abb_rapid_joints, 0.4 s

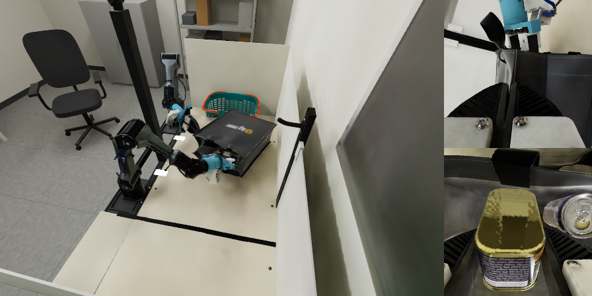R joints 1 101 -55 88 50 42, 402 -86 126, 43 78 -46, -90 38 -20, 52. L joints -81 72 -21 -60 -51 111, 221 7 192, 79 -58 -17, -31 -14 -94, 0. Camera 500 -743 839, -14 70 -70, 98 20 0
T_ROB_R: MoveAbsJ [1.3,101.2,-55.1,87.9,49.7,42.0], vmax, fine, tool0;
T_ROB_R: g_MoveTo 51.9;
T_ROB_L: MoveAbsJ [-80.5,72.4,-21.1,-60.0,-50.7,111.2], vmax, fine, tool0;
T_ROB_L: g_MoveTo 0.0;

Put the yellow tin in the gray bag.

T_ROB_R: MoveAbsJ [1.9,100.1,-55.2,88.5,49.3,41.5], vmax, fine, tool0;
T_ROB_R: g_MoveTo 11.3;
